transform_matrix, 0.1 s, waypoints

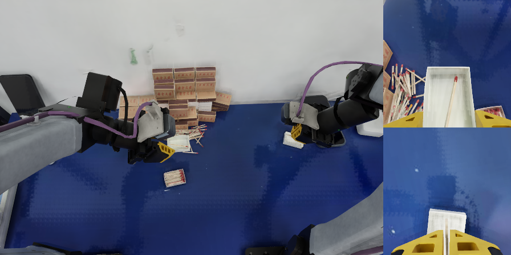R 298 -300 39, 12 39 -91, 98 -19 5, 0. L 256 30 96, 4 -82 -58, -100 -6 1, 31. Camera 30 -2 604, 46 -4 -89, -4 -100 2
right matrix: 0.156 0.980 0.125 0.298 0.899 -0.193 0.392 -0.300 0.408 0.051 -0.911 0.039; gripper: 0.000
left matrix: 0.046 -0.998 0.041 0.256 -0.574 -0.060 -0.816 0.030 0.817 0.014 -0.576 0.096; gripper: 0.031

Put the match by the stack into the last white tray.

right matrix: 0.173 0.981 0.085 0.297 0.893 -0.193 0.406 -0.299 0.415 0.006 -0.910 0.025
left matrix: 0.045 -0.998 0.034 0.256 -0.580 -0.054 -0.812 0.029 0.813 0.017 -0.582 0.095; gripper: 0.024
